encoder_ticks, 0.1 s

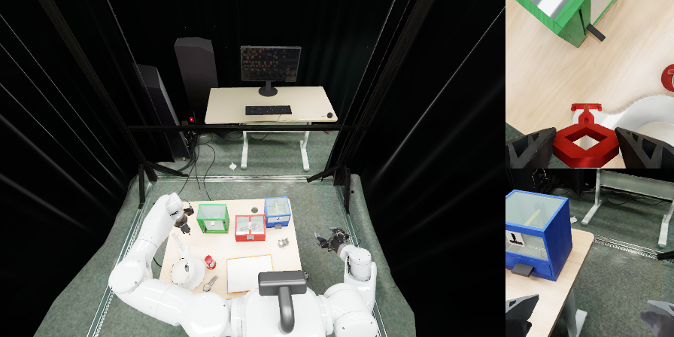R joints -117 -78 123 -135 -1 49 49, 361 -294 241, 78 24 -57, 30 -96 0, 79. L joints -1 -19 11 -81 -14 45 -73, 421 427 216, 2 -2 -100, -80 -60 0, 42. Camera -57 72 1274, 64 -1 -77, -3 -100 -1
712,1157,3453,515,2035,2608,2603,79,2038,1828,2170,1129,1889,2558,1218,42

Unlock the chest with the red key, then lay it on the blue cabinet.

712,1157,3453,515,2035,2608,2603,79,2030,1815,2168,1084,1892,2568,1211,0
